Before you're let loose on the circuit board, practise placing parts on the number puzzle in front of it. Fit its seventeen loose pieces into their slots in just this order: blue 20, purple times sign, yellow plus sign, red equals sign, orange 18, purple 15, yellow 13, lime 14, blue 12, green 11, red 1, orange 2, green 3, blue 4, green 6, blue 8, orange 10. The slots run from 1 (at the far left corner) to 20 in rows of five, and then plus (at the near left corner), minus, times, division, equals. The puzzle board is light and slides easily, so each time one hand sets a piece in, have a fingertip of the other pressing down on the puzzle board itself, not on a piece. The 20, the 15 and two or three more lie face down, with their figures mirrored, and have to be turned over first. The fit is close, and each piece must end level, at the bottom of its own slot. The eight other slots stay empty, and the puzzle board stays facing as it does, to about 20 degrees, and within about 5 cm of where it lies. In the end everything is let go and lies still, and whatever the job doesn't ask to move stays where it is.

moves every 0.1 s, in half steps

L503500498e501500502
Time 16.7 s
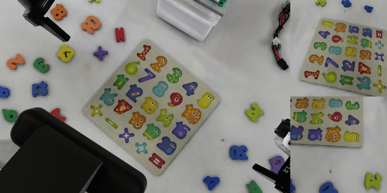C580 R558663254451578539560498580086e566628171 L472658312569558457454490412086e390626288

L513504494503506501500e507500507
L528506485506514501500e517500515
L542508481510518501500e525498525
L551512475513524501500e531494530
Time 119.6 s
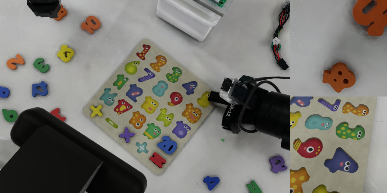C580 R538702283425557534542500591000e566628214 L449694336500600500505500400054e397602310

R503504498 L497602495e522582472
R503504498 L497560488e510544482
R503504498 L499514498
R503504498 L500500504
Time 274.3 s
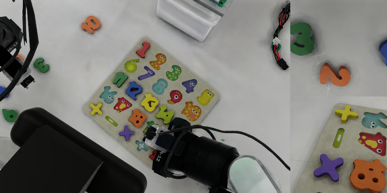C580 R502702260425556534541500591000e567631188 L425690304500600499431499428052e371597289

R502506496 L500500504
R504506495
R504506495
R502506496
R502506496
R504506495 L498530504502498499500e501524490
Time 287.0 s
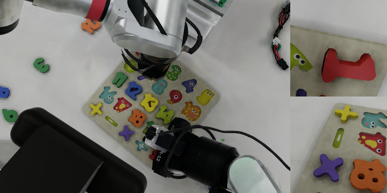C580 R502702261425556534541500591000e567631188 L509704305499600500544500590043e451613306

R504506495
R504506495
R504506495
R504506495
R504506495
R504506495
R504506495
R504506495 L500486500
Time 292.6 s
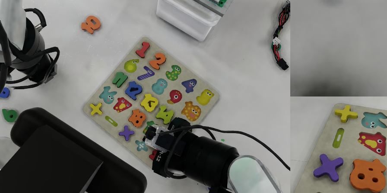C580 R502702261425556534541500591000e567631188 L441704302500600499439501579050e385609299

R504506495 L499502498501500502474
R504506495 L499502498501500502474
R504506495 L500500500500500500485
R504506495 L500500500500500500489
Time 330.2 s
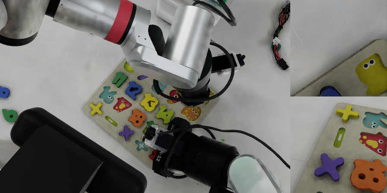C580 R502702261425557534540499592000e567631189 L525702290514599498529494405026e459613301

R505506497 L497508499
R505506497 L496508498
R505506497 L493508497
R505506497 L493506500
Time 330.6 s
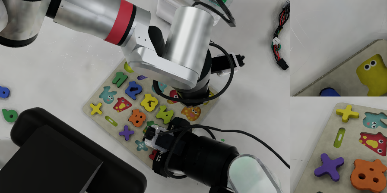C580 R502702261425557534540499592000e567631189 L525703290514599498529494405026e459614301

R505506497 L491504501
R505506497 L491502501
R505506497 L493502500499502503490
R505506497 L496504500501502506490
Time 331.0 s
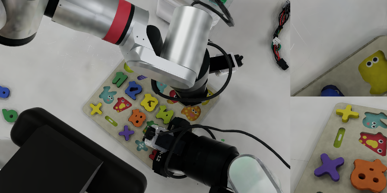C580 R502702261425557534540499592000e567631189 L524703291513599498528495404026e459614301

R505506497 L496504498501500509490
R505506497 L498502497501498509490
R505506497 L499502498501498509490
R505506497 L499502498500500507490
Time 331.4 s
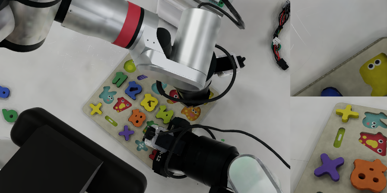C580 R502702261425557534540499592000e567631189 L524704291507600500529498404026e462613299

R505506497 L498502497500500507490
R505506497 L496502498499500510490
R505506497 L498502497499500510490
R505506497 L498502497501498509490
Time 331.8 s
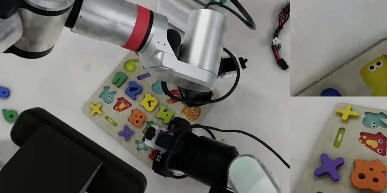C580 R502702261425557534540499592000e567631189 L524704291501600501529500404026e465613296

R505506497 L499502498
R505506497 L499504498
R505506497 L498504497
R504506495 L498504497
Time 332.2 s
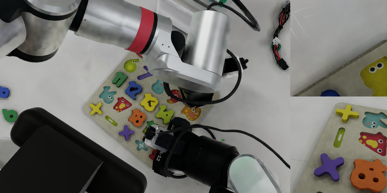C580 R502702261425557534540499592000e567631189 L525704291500600501529501404026e467613295

R504506495 L498504497
R504506495 L498502497
R504506495
R504506495 L498502497
R504506495
R504506495
R504506495
R504506495
R504506495 L498502501500500500514
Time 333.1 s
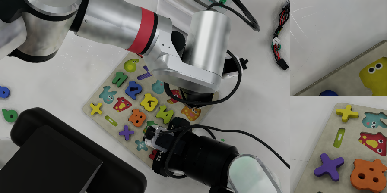C580 R502702261425557534540499592000e567631189 L525704291500600501529501404028e467613295

R504506495 L498502501500500500506
R504506495
R504506495
R504506495
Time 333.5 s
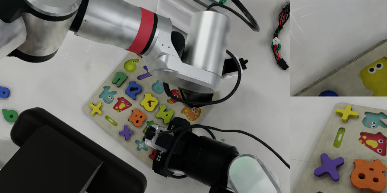C580 R502702261425557534540499591000e567631189 L524704290500600501529501404032e466613295

R504506495
R504506495
R504506495
R504506495
R504506495 L500488500
R504506495 L502474499
R504506495 L492442498499508498510
R504506495 L481418496496516498510
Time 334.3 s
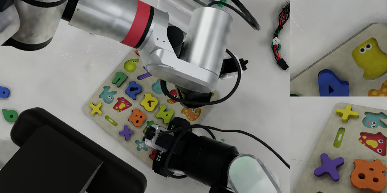C580 R502702261425557534540499591000e567631189 L522697289500600500525500403038e464610300

R504506495 L472408501496518498506
R504506495 L473408498498518497500
R504506495 L475408497498518497500
R504506495 L473408495498518497500e475424539
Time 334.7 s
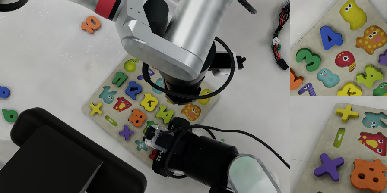C580 R502702261425557534540499591000e567631189 L516679288501600497512497401041e456600309

R504506495 L473408498498518497500e477416535
R504506495 L472406501499518498500
R504506495 L485444502499510498500
R504506495 L501480502
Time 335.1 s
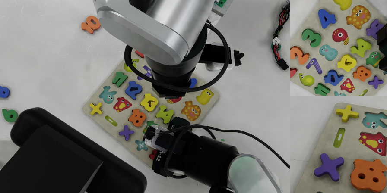C580 R502702261425557534540499591000e567631189 L511665288501600495503495400041e452588314

R504506495
R504506495
R504506495
R504506495
R504506495
R504506495
R504506495 L497502499e498502501
R504506495 L490510499499504498500e489510502
R504506495 L479522501497508499500e475524506
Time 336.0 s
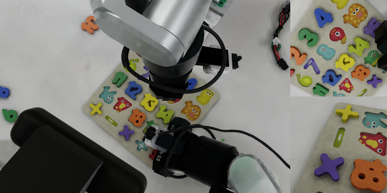C580 R502702261425557534540499591000e567631189 L510667287502600494501494400041e450590315

R504506495 L469534503496508498500e462536507
R504506495 L457544503495510496500e448546507
R504506495 L444550502495512496500e432554505
R504506495 L433556499495512496500e422558500
